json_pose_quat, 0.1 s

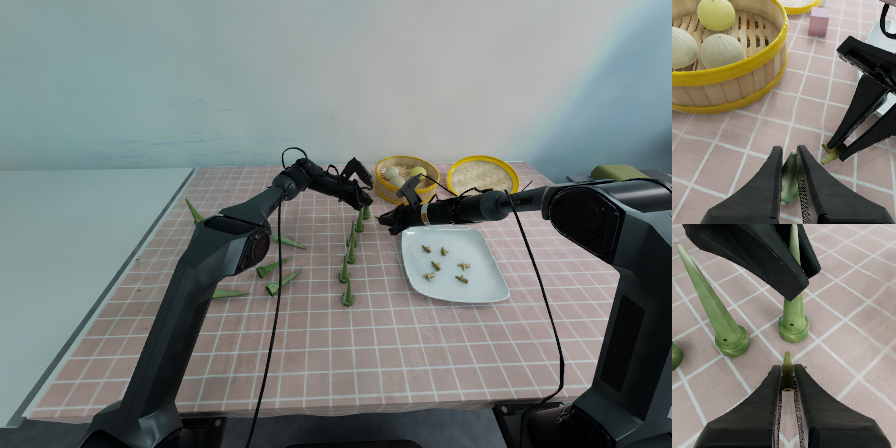R 484 -111 34, 50 63 -60, 77 -63 -2, 7. L 529 -64 74, 20 -79 -57, -97 -25 2, 9. Camera 10 49 515, 69 -3 -72, -4 -100 0
{"right": {"position": [0.484, -0.111, 0.034], "rotation": [0.200, -0.809, -0.378, -0.403], "gripper": 0.007}, "left": {"position": [0.529, -0.064, 0.074], "rotation": [0.288, 0.705, -0.539, 0.361], "gripper": 0.009}}

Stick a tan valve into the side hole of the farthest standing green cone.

{"right": {"position": [0.487, -0.109, 0.038], "rotation": [0.199, -0.808, -0.378, -0.406], "gripper": 0.000}, "left": {"rotation": [0.288, 0.704, -0.539, 0.361], "gripper": 0.000}}
